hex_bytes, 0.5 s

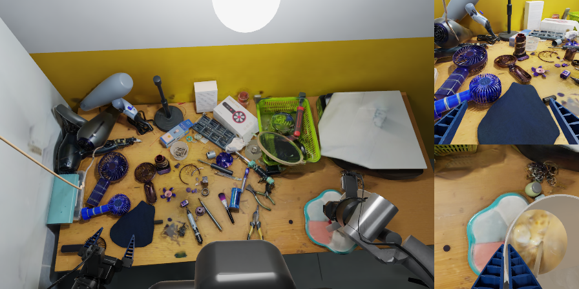R 403 973 233, 14 93 35, 99 -13 -6, 4. L -306 1007 157, 21 28 93, 97 0 -22, 101. Camera 1111, 1 90 43, 100 -1 0

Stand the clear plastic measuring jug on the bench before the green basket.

86C7387CA88A8236CCFFF800800800800800800000
